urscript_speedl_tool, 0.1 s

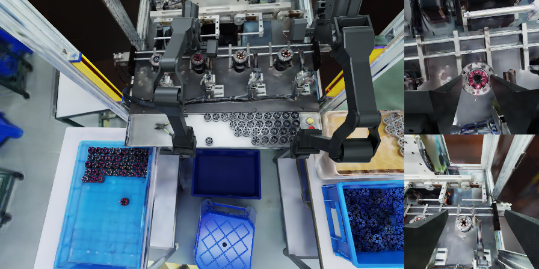R 296 606 528, 0 64 76, 100 1 -1, 86. L -107 771 575, 3 95 30, 99 0 -12, 43. Camera 1022, -10 95 28, 99 11 0

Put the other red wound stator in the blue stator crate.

speedl(in_tool([0.000, 0.000, 0.000, 0.00, 0.00, 0.00]), a=5) # right
rq_move(0) # right
speedl(in_tool([-0.008, -0.005, 0.026, 0.00, 0.00, 0.00]), a=5) # left
rq_move(126) # left
